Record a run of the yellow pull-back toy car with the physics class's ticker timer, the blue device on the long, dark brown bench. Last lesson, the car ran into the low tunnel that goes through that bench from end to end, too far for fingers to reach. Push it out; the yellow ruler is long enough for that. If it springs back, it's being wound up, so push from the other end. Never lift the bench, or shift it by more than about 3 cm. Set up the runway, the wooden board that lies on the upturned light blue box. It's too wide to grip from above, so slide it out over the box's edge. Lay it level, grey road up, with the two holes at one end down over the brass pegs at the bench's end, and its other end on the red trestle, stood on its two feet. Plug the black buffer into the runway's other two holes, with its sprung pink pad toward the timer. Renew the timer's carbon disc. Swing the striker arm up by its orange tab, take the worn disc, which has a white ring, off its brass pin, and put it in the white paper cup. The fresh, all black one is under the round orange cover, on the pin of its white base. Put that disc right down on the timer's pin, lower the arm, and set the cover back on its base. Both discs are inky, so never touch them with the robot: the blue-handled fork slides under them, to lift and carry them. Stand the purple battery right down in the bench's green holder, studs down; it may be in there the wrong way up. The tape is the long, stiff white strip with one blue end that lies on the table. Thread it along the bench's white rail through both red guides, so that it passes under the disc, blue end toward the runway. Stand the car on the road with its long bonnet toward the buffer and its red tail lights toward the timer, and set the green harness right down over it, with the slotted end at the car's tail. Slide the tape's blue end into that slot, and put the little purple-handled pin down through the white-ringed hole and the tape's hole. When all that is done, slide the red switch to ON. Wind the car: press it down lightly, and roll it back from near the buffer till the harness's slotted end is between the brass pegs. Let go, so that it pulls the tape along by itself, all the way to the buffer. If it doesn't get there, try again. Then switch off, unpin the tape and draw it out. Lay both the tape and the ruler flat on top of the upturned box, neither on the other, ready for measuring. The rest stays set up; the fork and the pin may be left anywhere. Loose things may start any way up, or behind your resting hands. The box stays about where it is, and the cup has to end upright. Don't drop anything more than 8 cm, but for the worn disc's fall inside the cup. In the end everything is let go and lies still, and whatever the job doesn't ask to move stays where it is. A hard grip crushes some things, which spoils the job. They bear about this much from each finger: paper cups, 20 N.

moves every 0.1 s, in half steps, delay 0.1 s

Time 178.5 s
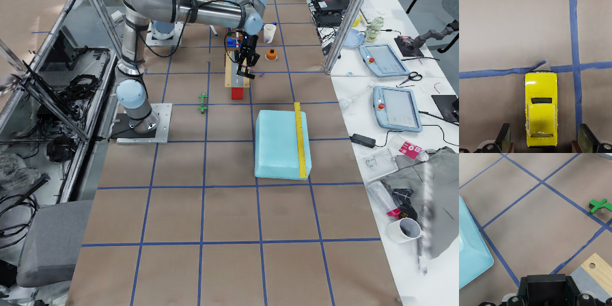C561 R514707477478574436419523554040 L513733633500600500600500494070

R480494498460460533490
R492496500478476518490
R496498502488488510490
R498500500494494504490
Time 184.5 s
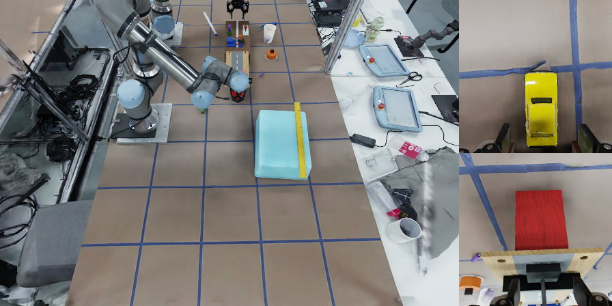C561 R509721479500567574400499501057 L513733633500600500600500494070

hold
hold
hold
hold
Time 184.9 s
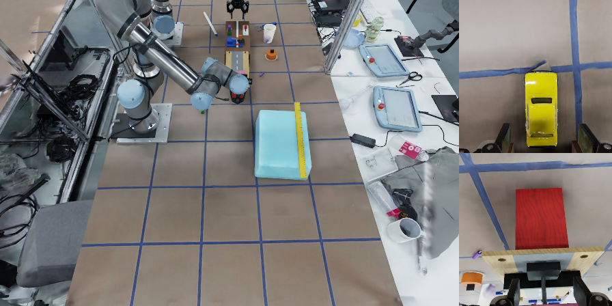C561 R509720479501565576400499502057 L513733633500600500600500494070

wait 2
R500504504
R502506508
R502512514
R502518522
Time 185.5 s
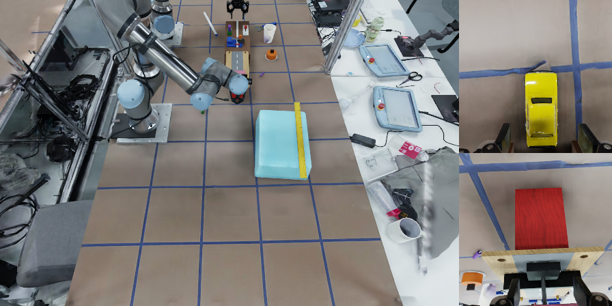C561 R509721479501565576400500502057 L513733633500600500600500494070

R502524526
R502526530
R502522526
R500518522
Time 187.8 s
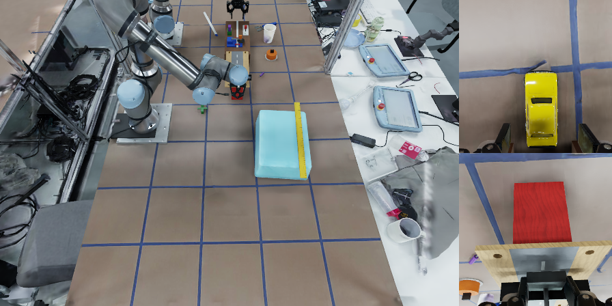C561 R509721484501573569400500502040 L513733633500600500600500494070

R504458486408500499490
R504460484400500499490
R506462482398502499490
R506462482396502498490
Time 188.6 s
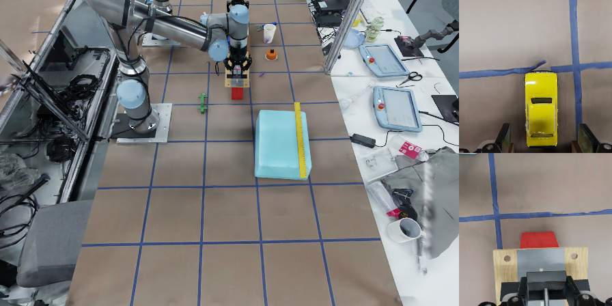C561 R509714481499600495400499502040 L513733633500600500600500494070

R504478486400498499490
R504484488406498499490
R504494490422498499490
R504502492436498499490
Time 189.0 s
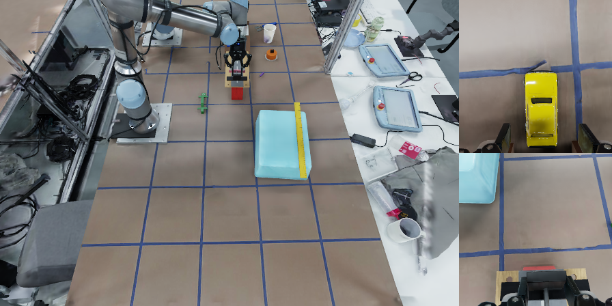C561 R509712479498589455400499502040 L513733633500600500600500494070

R504510496456498499490
R504514496472498498490
R504512498484498500490
R502508498492500500490
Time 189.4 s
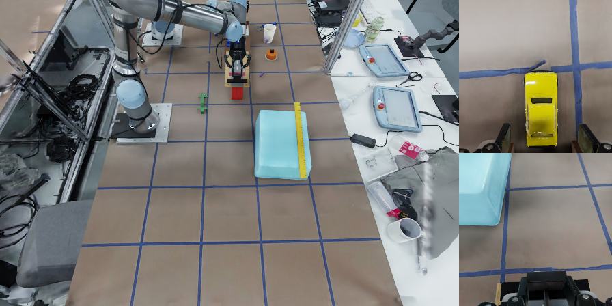C561 R509713479499578437400500502040 L513733633500600500600500494070

R502504498
hold
hold
hold
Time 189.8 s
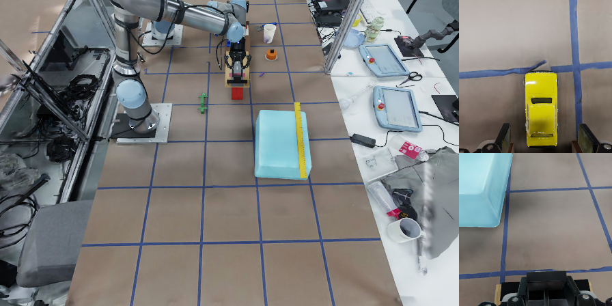C561 R509715479499576436400500502040 L513733633500600500600500494070

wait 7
R500502500
R500504500
R500506500
R500510498
R500514498
R500516498
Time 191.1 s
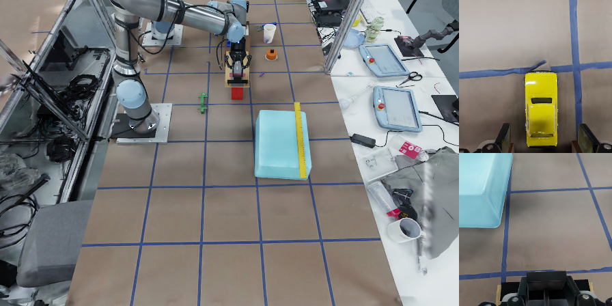C561 R510715478499576435400500502040 L513733633500600500600500494070

R500518498
R500518500
R500520500
R500518500
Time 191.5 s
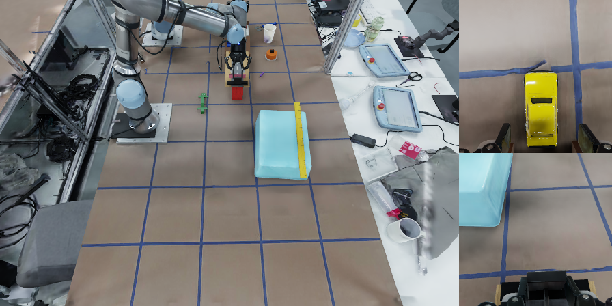C561 R510716478499576435400500502040 L513733633500600500600500494070

R498518500
R498516500
R498514500
R498512500
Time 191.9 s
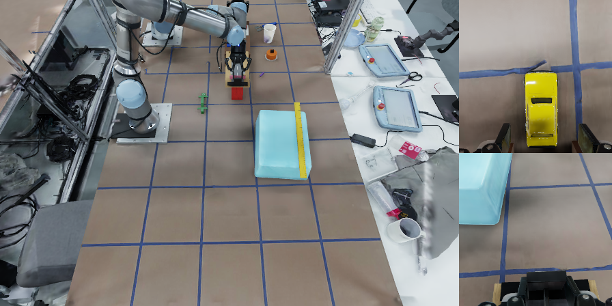C561 R510718478499576435400500502040 L513733633500600500600500494070

R498508500
R498506500
R500504500
hold
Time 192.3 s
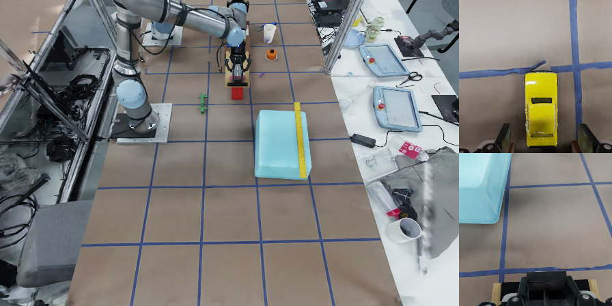C561 R510719478499576435400500502040 L513733633500600500600500494070

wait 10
R498502500500500500514
R498502500500500500513
R498502500500500500513
R498502500500500500513
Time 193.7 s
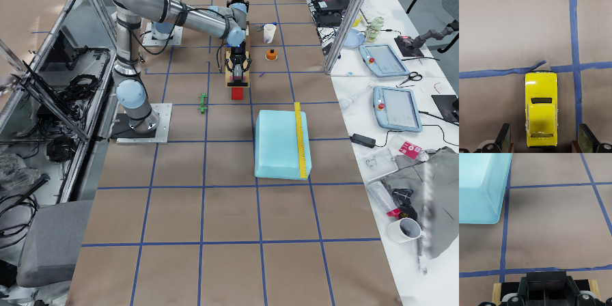C561 R510719478499576435400500502040 L513733633500600500600500494070

R498498506500500500513
R498490510
R498478520
R500464532
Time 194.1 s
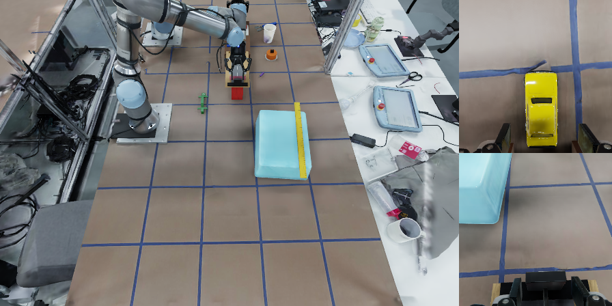C561 R510719478499576435400500502053 L513733633500600500600500494070

R501456538
R501450542
R501456536
R500464530
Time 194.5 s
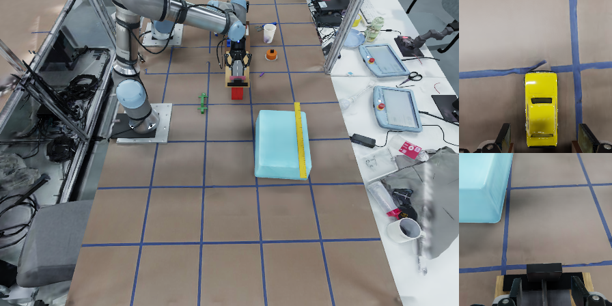C561 R510715482499576435400500502053 L513733633500600500600500494070

R500474520
R500484514
R500490508
R500494506
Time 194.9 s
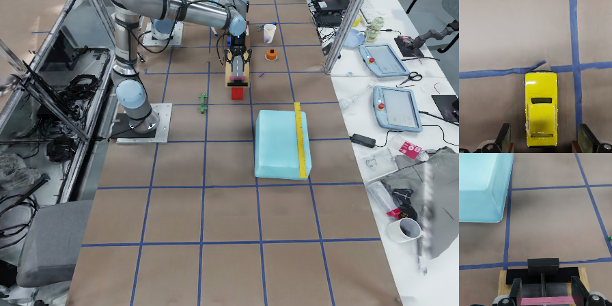C561 R510712485499576435400500502053 L513733633500600500600500494070

R500496504
R500496502
R500498502
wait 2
L500506500
L500510500
L500524500
L500538500
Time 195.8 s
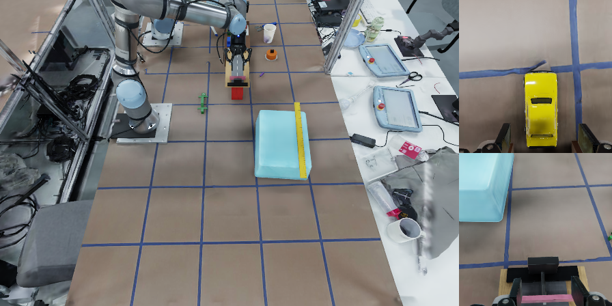C561 R510711485499576435400500502053 L513733633500600500600500494070

L500554498500498500500
L500566498
L498568498
L498568498500498500500
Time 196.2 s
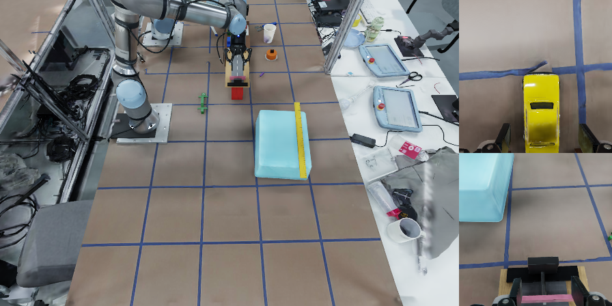C561 R510711485499576435400500502053 L513739633500600500600500494070

L498556498
L498546498
L500530500
L500520500
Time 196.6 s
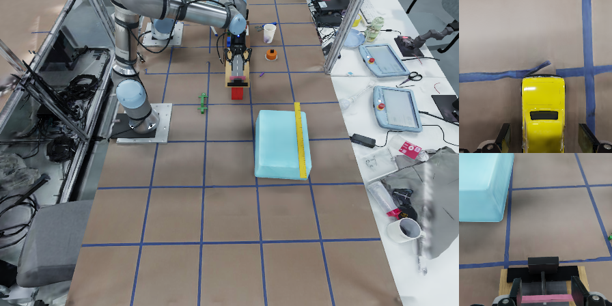C561 R510711485499576435400500502053 L513746633500600500600500495070

L500512500
L500506500
L500504500500498502460
L500504500500498502460
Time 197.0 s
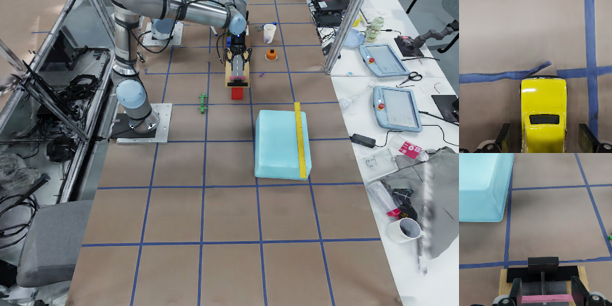C561 R510711485499576435400500502053 L513748633500600500600500495070

L500502500500500502460
hold
L500500500500500500460
L500500500500500500460
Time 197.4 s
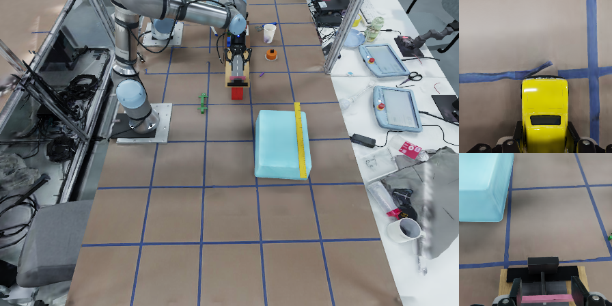C561 R510711485499576435400500502053 L513748633499600500600501495044

L500500500500500500460
L500500500500500500460
R488494496504500500490 L500494502
R478486492506500500490 L500486506
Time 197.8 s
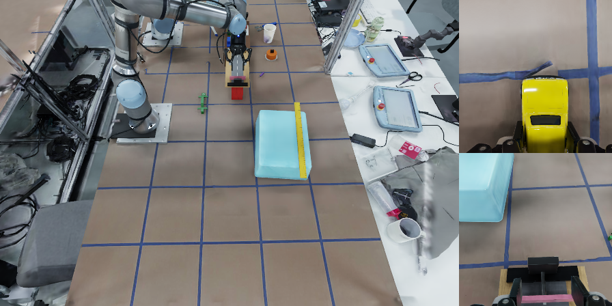C561 R510711485499576435400500502053 L513748633499600500600501495044

R448478481514502502490 L500464514
R420472471522502504490 L500440520
R379474456532502504500 L500404528
R347478444540502503500 L500376532
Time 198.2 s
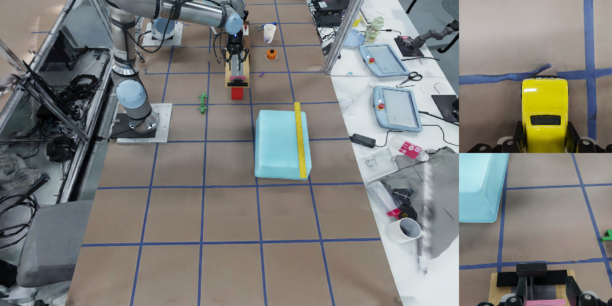C561 R504709483498579439400500502043 L513745634499600500600501495044

R327500437546500503500 L500348524500506498490
R317522433550498501500 L500328514500512498490
R325558437550496499500 L498324486500526498490
R337586440546496497500 L497324462500538500490
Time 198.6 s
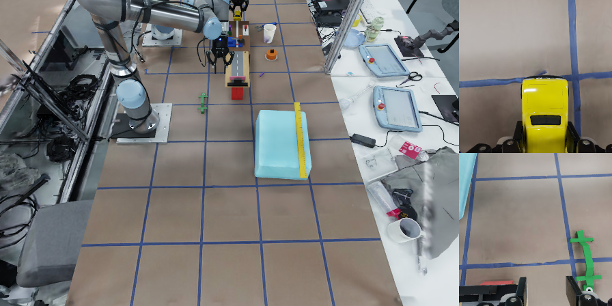C561 R485707476497589454400498502043 L513728637499600500600501493044

R367606452538496495500 L497350424500556500490
R393614462530496496500 L496374394498572500490
R426598475522496496500 L494412366498590500490
R450578483516496496500 L494442344498604500490
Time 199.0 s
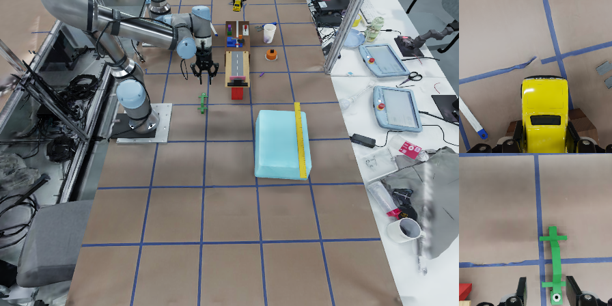C561 R468719469499595470400499500043 L513710629499600500596501472044

R470550490510498498500 L494466330500614500490
R484530494 L493482320500620500490
R492516498 L493490316500622500490
R496508500 L493496314500624500490
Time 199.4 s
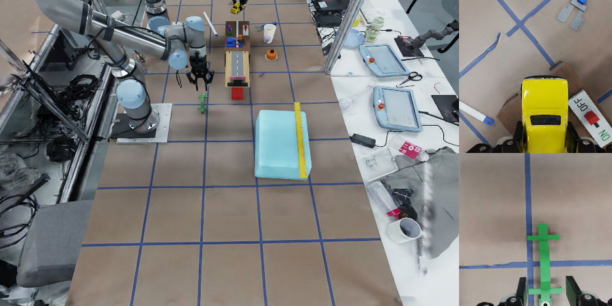C561 R463726468500597474400500499043 L513705610499600500574501433044

R498504500 L493498314500624500490
L493500314500624500490
L493500314500624500490
L493500314500624500490
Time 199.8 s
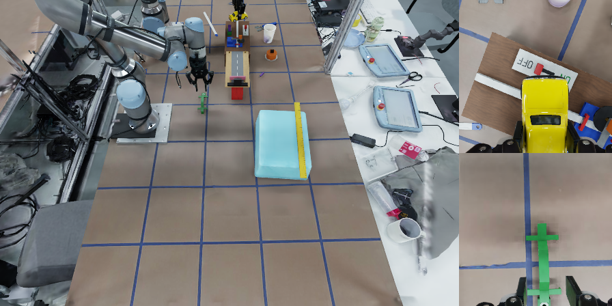C561 R463727468500597475400500499043 L512704588499600500531500405044

L493500312500624500490
L493502312498624500490
L493502312498624500490
L493502312498624500490
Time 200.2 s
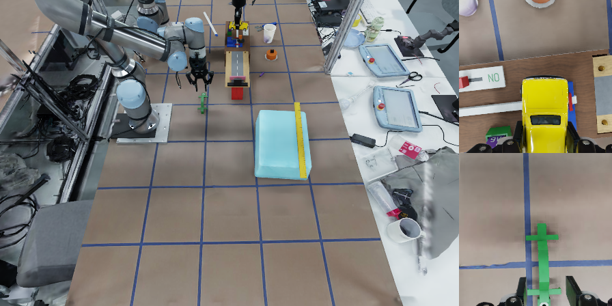C561 R463727468500597475400500499043 L512704565499600500480500402044

L493502312500624500490
L493500312500624500490
L493502312500624500490
L493502312500624500490
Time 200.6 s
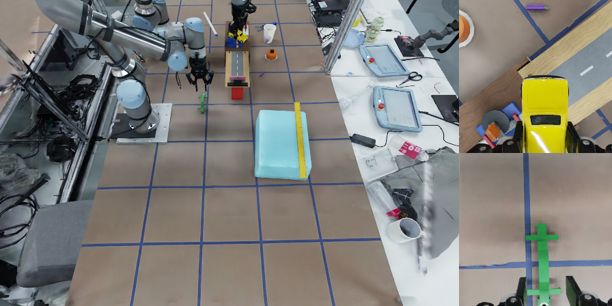C561 R463727468500597475400500499043 L511705543499600500434500425043

L493518318500620500490
L493532324500616500490
L496552346500600500490
L496566366500588500490
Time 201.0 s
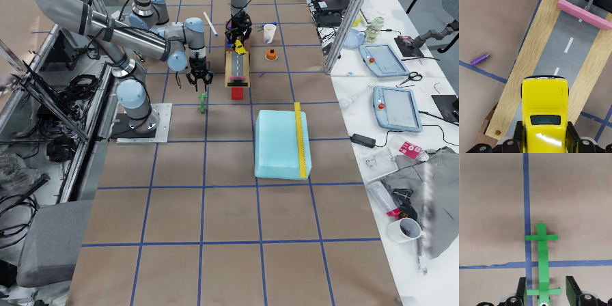C561 R463727468500597475400500499043 L511706521499600501406500466043

L499568400498566500490
L499564426498548500490
L499548454498530500490
L500530472498518500490
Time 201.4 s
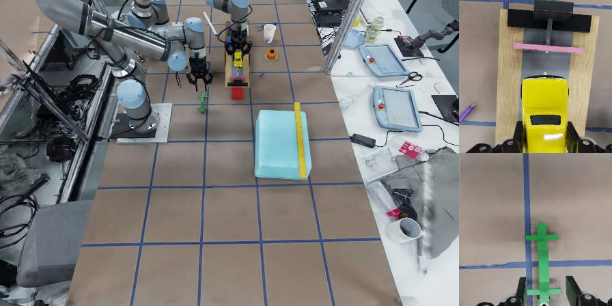C561 R463727468500597475400500499043 L510714508499600500400499496043

L500516484500510498490
L500508492
L500504496
hold
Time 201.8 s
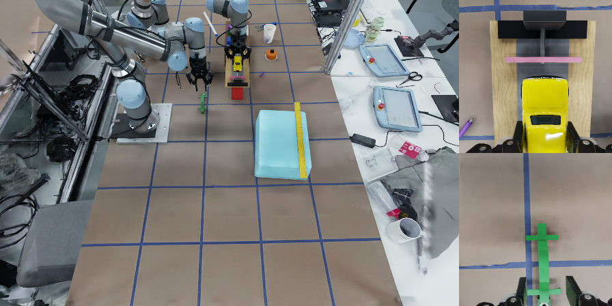C561 R463727468500597475400500499043 L510717505500600500400500502044

hold
hold
hold
hold
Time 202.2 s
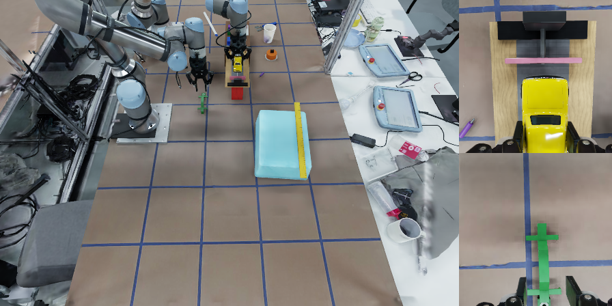C561 R463727468500597475400500499043 L510717505500600500400500503044

hold
L500502500
L500506500
L500516500
L500526500
L500534500
L500540502
L500538502
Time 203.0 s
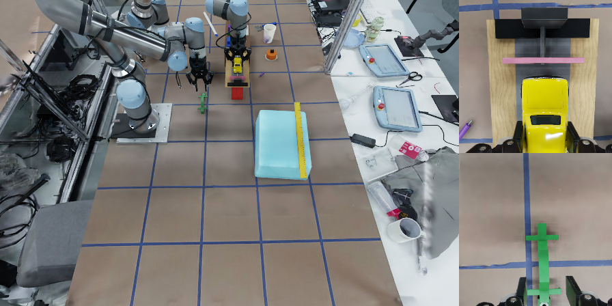C561 R463727468500597475400500499043 L510720505500600500400500502044

L500536502
L500528500
L502520500
L502514500
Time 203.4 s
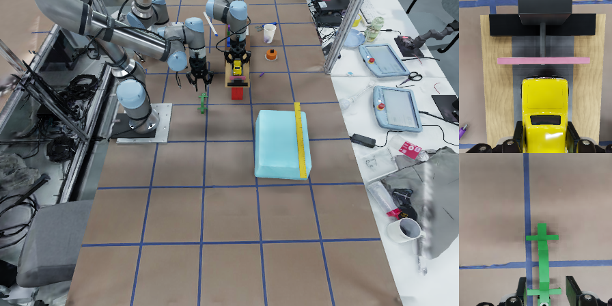C561 R463727468500597475400500499043 L510724505500600500400500502044

L502508500
L502506500
L500502500
L500502502
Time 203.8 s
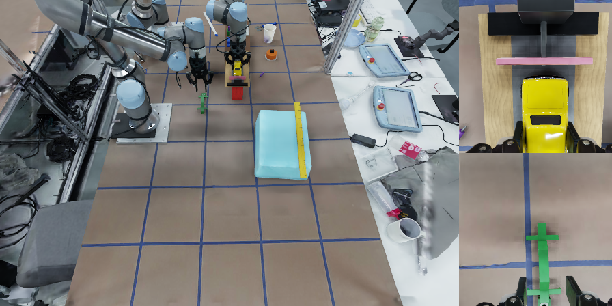C561 R463727468500597475400500499043 L510725505500600500400500502044

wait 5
L500500500500498502526
L500498500500498502526
L500498500500498502526
L500500500500500502526
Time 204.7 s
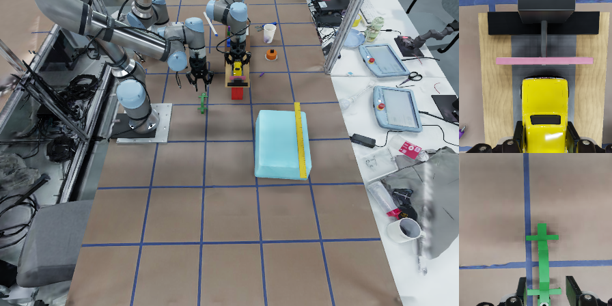C561 R463727468500597475400500499043 L510726505500600500400500502046

L500492500500500500520
L500484500
L500466500
L502450500
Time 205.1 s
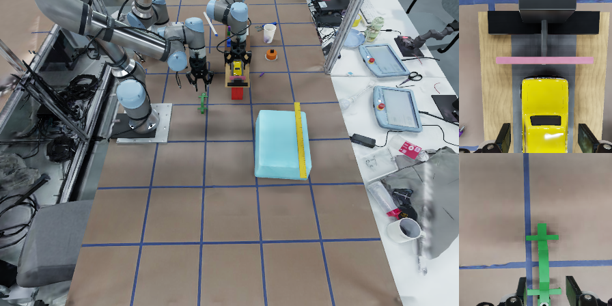C561 R463727468500597475400500499043 L510725505499600500400499502069

L502436500
L502428500
L500434500
L500442500
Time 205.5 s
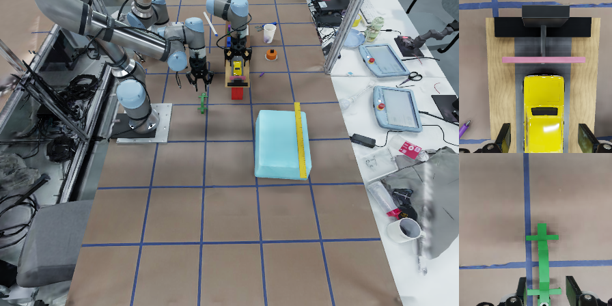C561 R463727468500597475400500499043 L510719505499600500400499502069

L500460500
L500472500
L500484500
L500490500
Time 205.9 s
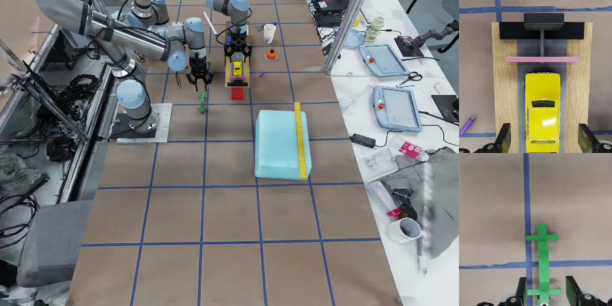C561 R463727468500597475400500499043 L510714505499600500400499502069

L500492500
L500494500
L500494500
L500496500
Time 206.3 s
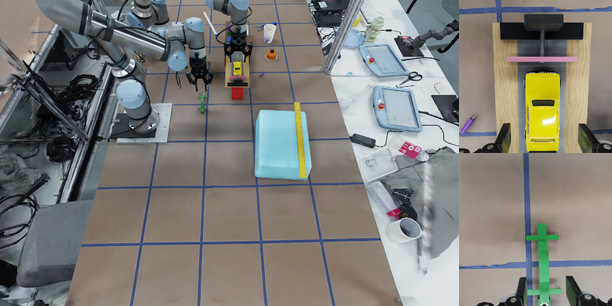C561 R463727468500597475400500499043 L510713505500600500400499502069

hold
hold
hold
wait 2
R500508512506500500500 L496498512500500500460
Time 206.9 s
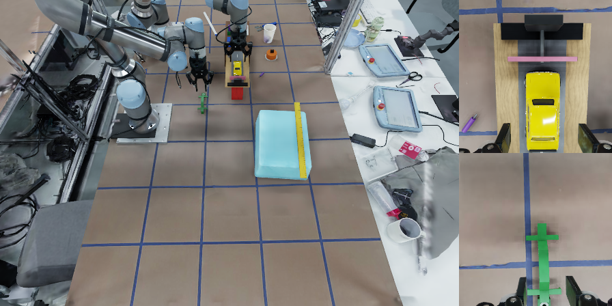C561 R463727468500597475400500499043 L510713505500600500400500502069

R498514524512500500500 L492496524500498500460
R499526548524500500500 L483490558500496500460
R499536566534500502500 L473482590500494500490
R499540576540500501500 L462474633500492500477
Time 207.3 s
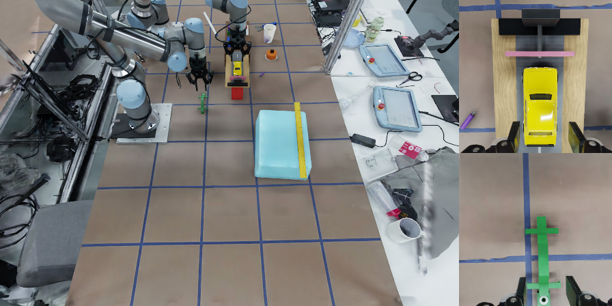C561 R463728470500598480400500499043 L509712508500600500400500501044

R499542582542500501500 L450468665500490500493
R501532564534500500500 L443470689500488502500
R501524548524500500500 L435474705500486502500
R500514528516500500500 L433482713500486502500
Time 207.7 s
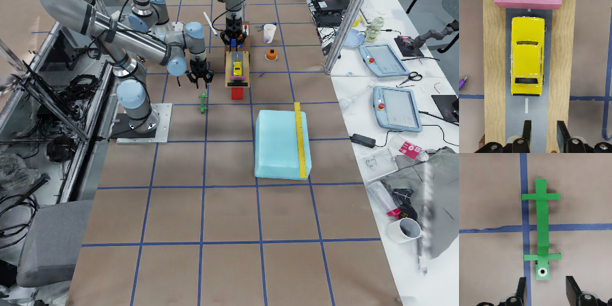C561 R463733479500600495400500499043 L504708526500600500400500498029

R500508514508500500500 L429490717500486500500
R500504506 L429498719500486500500
L429504721500486500500
L429506721500486500500
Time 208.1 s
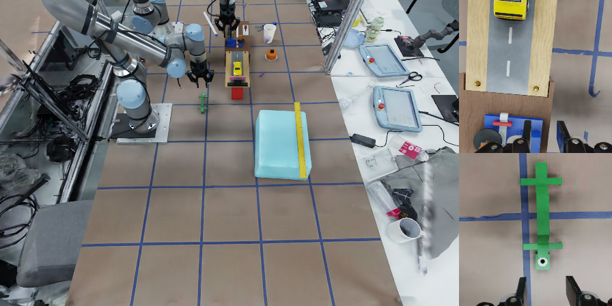C561 R463734482500600500400500499043 L496706552499600500400499492029

L427508721500486500500
L427510721500486500500
L427510721500486500500
L425512721500484500500
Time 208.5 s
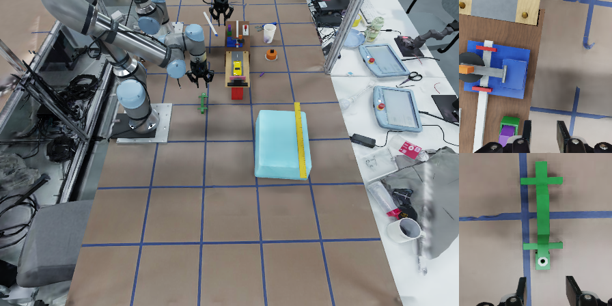C561 R463734482500600501400500499043 L488707579500600500401500486029

L427512719500484500500
L427512719498484500500
L427512719498486500500
L427520717498486500500
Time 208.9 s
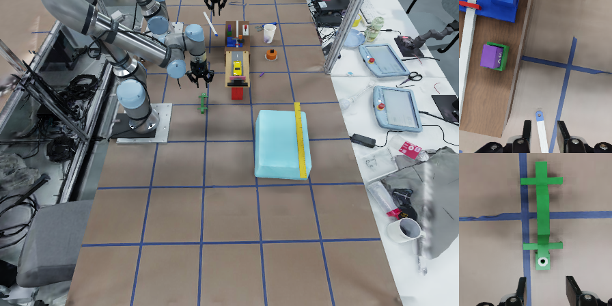C561 R463734482500600501400500499043 L480708606500600500402500480029

L427528715500486500500
L429546709500486500500
L431560705500486500500
L433578699500488500500
